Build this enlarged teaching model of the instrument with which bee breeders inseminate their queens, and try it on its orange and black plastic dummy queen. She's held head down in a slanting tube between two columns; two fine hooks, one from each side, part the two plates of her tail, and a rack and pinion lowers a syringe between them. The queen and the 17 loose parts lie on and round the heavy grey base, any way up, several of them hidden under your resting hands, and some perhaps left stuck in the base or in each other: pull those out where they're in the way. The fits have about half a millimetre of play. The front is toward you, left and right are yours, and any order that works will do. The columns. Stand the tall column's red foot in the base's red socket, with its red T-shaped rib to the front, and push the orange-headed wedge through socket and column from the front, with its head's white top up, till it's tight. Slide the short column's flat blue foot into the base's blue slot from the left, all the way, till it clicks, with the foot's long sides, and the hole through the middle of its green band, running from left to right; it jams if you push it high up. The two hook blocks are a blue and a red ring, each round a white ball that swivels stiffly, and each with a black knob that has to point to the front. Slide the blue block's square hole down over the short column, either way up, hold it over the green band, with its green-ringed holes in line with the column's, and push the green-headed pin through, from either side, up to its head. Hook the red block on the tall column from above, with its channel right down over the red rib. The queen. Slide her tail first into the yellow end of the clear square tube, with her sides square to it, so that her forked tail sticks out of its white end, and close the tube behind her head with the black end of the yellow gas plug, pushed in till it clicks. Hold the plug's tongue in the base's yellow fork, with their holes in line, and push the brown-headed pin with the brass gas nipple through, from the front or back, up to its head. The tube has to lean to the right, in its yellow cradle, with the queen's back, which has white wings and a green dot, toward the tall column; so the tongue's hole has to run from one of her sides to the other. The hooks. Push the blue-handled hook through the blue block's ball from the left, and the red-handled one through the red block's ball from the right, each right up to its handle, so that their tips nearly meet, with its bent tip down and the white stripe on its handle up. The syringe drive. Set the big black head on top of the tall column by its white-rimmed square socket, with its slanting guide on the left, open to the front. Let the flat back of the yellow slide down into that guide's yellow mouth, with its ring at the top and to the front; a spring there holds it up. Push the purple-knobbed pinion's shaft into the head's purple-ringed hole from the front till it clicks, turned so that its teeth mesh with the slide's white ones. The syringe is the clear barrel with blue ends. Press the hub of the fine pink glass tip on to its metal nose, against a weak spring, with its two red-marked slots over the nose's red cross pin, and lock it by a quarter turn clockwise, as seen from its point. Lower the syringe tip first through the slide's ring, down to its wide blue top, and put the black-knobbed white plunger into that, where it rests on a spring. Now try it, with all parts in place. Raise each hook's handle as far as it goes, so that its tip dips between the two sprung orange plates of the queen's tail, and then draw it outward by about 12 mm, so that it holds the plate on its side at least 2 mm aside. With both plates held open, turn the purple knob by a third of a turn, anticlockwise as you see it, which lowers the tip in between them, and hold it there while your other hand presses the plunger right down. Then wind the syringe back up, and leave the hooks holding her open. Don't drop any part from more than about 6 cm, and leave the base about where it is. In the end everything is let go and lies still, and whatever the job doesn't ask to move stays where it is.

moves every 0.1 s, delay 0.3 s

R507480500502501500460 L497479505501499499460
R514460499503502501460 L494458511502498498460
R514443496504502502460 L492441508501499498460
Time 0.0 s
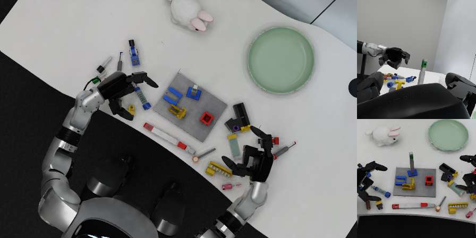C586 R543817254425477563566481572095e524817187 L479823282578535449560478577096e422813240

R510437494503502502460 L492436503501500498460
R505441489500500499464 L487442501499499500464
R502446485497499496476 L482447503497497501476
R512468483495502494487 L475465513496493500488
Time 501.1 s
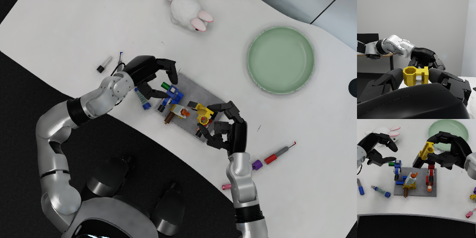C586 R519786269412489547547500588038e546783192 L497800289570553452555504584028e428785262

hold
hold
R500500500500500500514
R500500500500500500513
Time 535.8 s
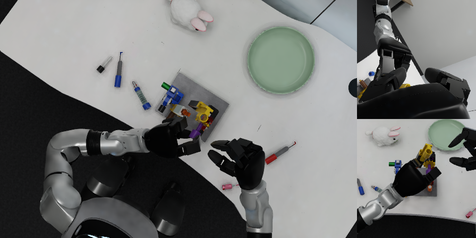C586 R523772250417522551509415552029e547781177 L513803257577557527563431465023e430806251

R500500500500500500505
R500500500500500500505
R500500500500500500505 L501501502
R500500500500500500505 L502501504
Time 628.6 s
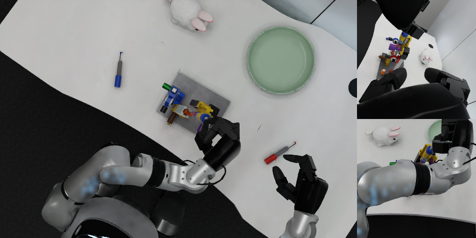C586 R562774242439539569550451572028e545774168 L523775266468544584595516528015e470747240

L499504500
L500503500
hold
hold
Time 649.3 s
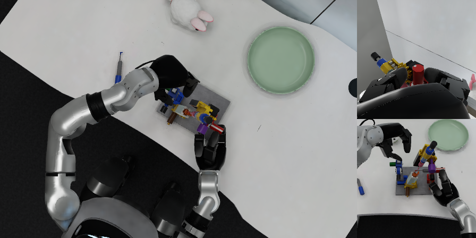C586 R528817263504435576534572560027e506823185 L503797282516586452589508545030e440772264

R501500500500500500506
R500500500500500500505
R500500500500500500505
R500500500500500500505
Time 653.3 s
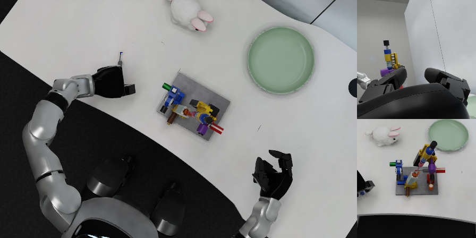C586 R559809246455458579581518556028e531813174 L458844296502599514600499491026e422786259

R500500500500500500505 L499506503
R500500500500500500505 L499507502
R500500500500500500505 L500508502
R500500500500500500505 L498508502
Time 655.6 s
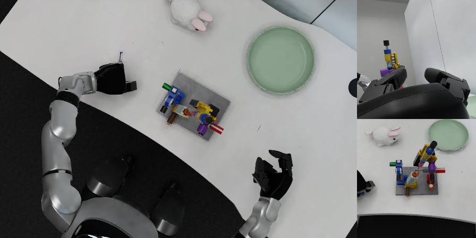C586 R559809246455458579581518556028e531813174 L459850298503599515600499491017e431792260

R500500500500500500505 L499500499500500500488
R500500500500500500505 L499500499499500500488
R500500500500500500505
R500500500500500500505
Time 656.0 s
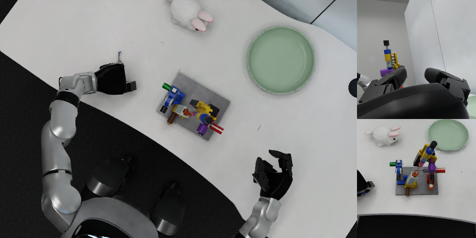C586 R559809246455458579581518556028e531813174 L459850298502599516600500491015e431792260

R500500500500500500505
R500500500500500500505
R500500500500500500505
R500500500500500500505 L501491500
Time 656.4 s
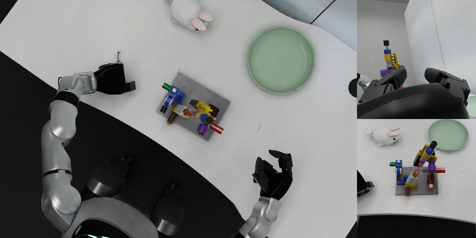C586 R559809246455458579581518556028e531813174 L458850298502599515600499491015e429791260

R500500500500500500505 L501482500
R500500500500500500505 L510461497499498489490
R500500500500500500505 L521442497499495478490
R500500500500500500505 L543441497496492467490
R500500500500500500505 L561450495493490460490
R500500500500500500505 L563456500490486458490
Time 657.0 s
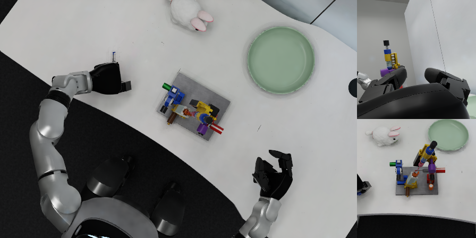C586 R559809246455458579581518556028e531813174 L455840298505599514600495495015e423787260

R500500500500500500505 L554456506489482458490
R500500500500500500505 L545456509486481460490
R500500500500500500505 L536457511484480461490
R500500500500500500505 L527458514482479463490
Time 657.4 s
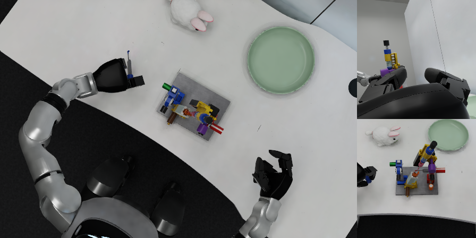C586 R559809246455458579581518556028e531813174 L474828296545589506588455512015e419786258

R500500500500500500505 L520461515480479464490
R500500500500500500505 L512465516477480465490
R500500500500500500505 L508469516476481466490e503517494
R500500500500500500505 L502474516474482468490e502517493
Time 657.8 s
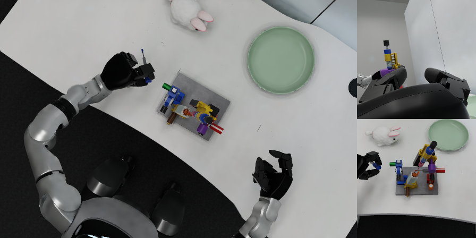C586 R559809246455458579581518556028e531813174 L484818299575566504558431544015e421792257

R500500500500500500505 L498478516473482469490
R500500500500500500505 L495481516472484470490
R500500500500500500505 L494486513471485470490
R500500500500500500505 L492491510470487471490
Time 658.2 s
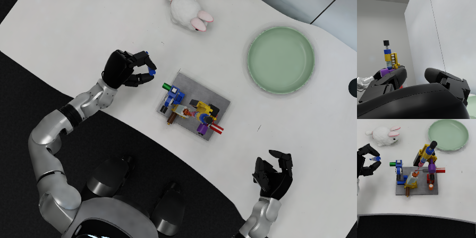C586 R559809246455458579581518556028e531813174 L484813303592538507520438575015e421797255

R500500500500500500505 L492494508469488471490
R500500500500500500505 L492496505469490470490
R500500500500500500505 L492497502469492470490
R500500500500500500505 L492498499469494470490
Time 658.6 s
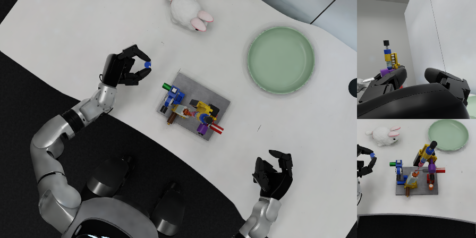C586 R559809246455458579581518556028e531813174 L481814306598512514490469595015e421801252

R500500500500500500505 L493498497469495469490
R500500500500500500505 L494497495470497468490
R500500500500500500505 L494495493471498467490
R500500500500500500505 L493491491473499465490
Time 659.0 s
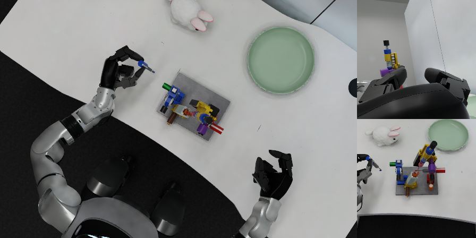C586 R559809246455458579581518556028e531813174 L478817306596488525477514596015e419805248

R500500500500500500505 L493488489474500464490e495513482
R500500500500500500505 L492484489478501465490
R500500500500500500505 L491480490482502466490
R500500500500500500505 L489477491486502468490
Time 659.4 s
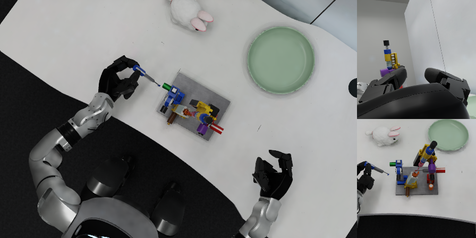C586 R559809246455458579581518556028e531813174 L474820302586464537487555583015e417808243

R500500500500500500505 L489477490487502469490
R500500500500500500505 L489480490490502468490e505515478
R500500500500500500505 L490483491491501467490e512518477
R500500500500500500505 L499499494495501475490
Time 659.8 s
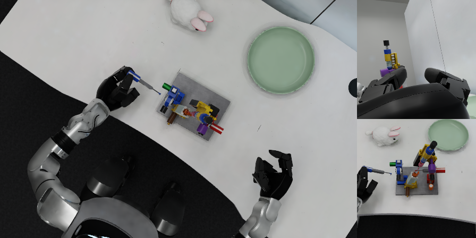C586 R559809246455458579581518556028e531813174 L470816299569445547511572568015e416812236

R500500500500500500505 L506512499499500485490
R500500500500500500505 L509513499500501493490
R500500500500500500505 L507504499e510504498
R500500500500500500505 L503496499e506503498
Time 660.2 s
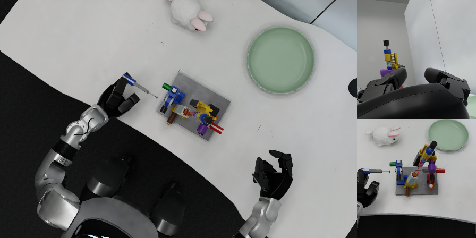C586 R559809246455458579581518556028e531813174 L469817296550431553533572561015e419816231

R500500500500500500505 L502493500
R500500500500500500505 L501493500
R500500500500500500505 L502494500
R500500500500500500505 L502494499
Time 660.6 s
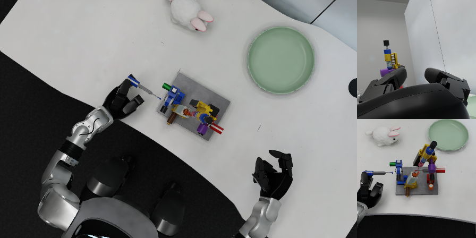C586 R559809246455458579581518556028e531813174 L470820296549431553534571561015e422818230

R500500500500500500505 L502495499
R500500500500500500505 L501497500
R500500500500500500505
R500500500500500500505
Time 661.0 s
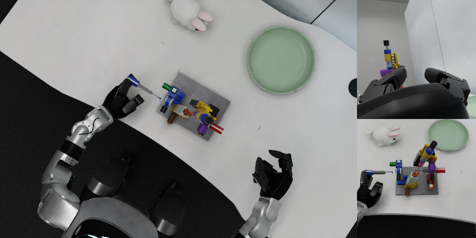C586 R559809246455458579581518556028e531813174 L471818296549430552536570561015e422818231

R500500500500500500505
R500500500500500500505
R500500500500500500505 L500499500501497499490
R500500500500500500505 L501498501503495499490
R500500500500500500505 L502497501503496499490
R500500500500500500505 L503498499e511505494
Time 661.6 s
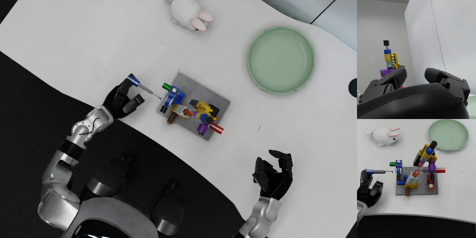C586 R559809246455458579581518556028e531813174 L471818296548430552536570562015e423818230

R500500500500500500505 L505499497e513506492
R500500500500500500505 L505499496
R500500500500500500505 L505498497
R500500500500500500505 L507498496
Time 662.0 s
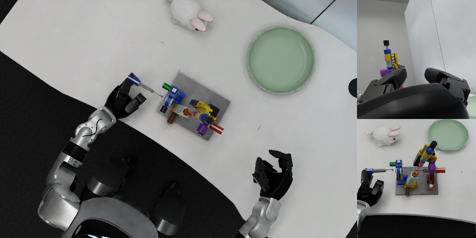C586 R559809246455458579581518556028e531813174 L473818296545428553535569564015e425819229

R500500500500500500505 L505499497
R500500500500500500505 L504499498
R500500500500500500505 L503500498
R500500500500500500505 L503500498
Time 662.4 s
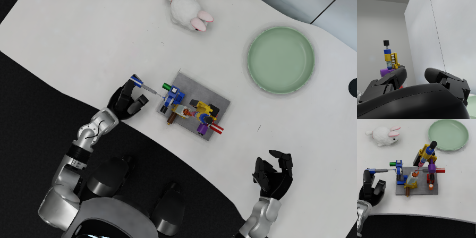C586 R559809246455458579581518556028e531813174 L473817295545428552534568565015e428820228

R500500500500500500505 L503500498
R500500500500500500505 L503500498
R500500500500500500505 L502499498
R500500500500500500505 L502499499
R500500500500500500505 L502499499
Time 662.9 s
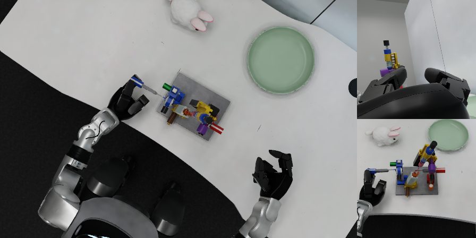C586 R559809246455458579581518556028e531813174 L474817295546428552534568565015e428820227

R500500500500500500505
R500500500500500500505
R500500500500500500505 L499500501
R500500500500500500505 L496500502
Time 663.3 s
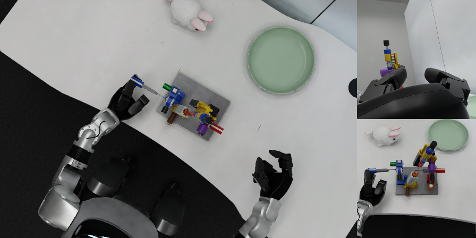C586 R559809246455458579581518556028e531813174 L474817295545428552533568565015e428820228

R500500500500500500505 L494500503
R500500500500500500505 L492500504
R500500500500500500505 L493502504e504501499
R500500500500500500505 L494504504e506502498
R500500500500500500505 L497504503
R500500500500500500505 L498503502
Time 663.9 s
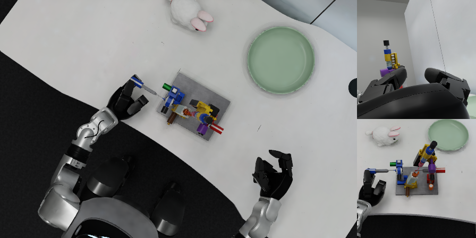C586 R559809246455458579581518556028e531813174 L473817295546428551535568564015e427820228

R500500500500500500505 L500501500
R500500500500500500505 L501501500
R500500500500500500505 L502500500
R500500500500500500505 L502500499
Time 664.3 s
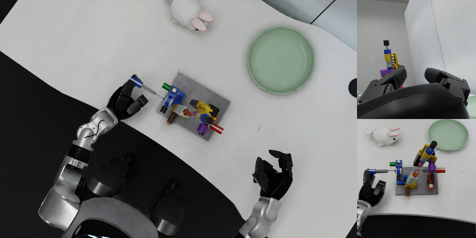C586 R559809246455458579581518556028e531813174 L473818295546428551535568564015e429820227

R500500500500500500505
R500500500500500500505
R500500500500500500505
R500500500500500500505
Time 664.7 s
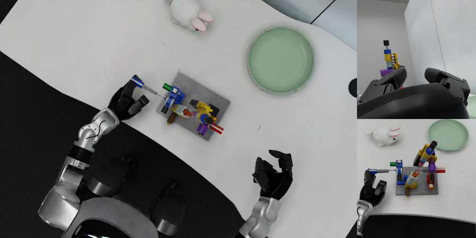C586 R559809246455458579581518556028e531813174 L474818295546428552534568565015e430820227

R500500500500500500505 L496501502
R500500500500500500505 L493501504
R500500500500500500505 L493501504
R500500500500500500505 L493503504
R500500500500500500505 L495503503
R500500500500500500505 L498503501
